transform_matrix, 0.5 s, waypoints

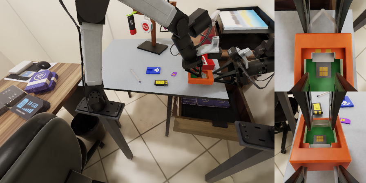R 223 -157 55, -3 91 -41, 100 3 -1, 40. L 223 -83 73, 3 -51 -86, -100 -2 -2, 30. Camera -241 4 438, 62 29 -73, 28 -95 -14
right matrix: -0.004 1.000 -0.027 0.223 0.414 0.026 0.910 -0.157 0.910 -0.008 -0.414 0.055; gripper: 0.040
left matrix: 0.007 -1.000 0.027 0.223 -0.860 -0.020 -0.509 -0.083 0.510 -0.020 -0.860 0.073; gripper: 0.030

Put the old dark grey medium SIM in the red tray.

right matrix: -0.003 1.000 -0.027 0.223 0.414 0.026 0.910 -0.157 0.910 -0.008 -0.414 0.055; gripper: 0.000
left matrix: 0.011 -1.000 0.028 0.223 -0.862 -0.023 -0.507 -0.087 0.507 -0.018 -0.862 0.052; gripper: 0.029
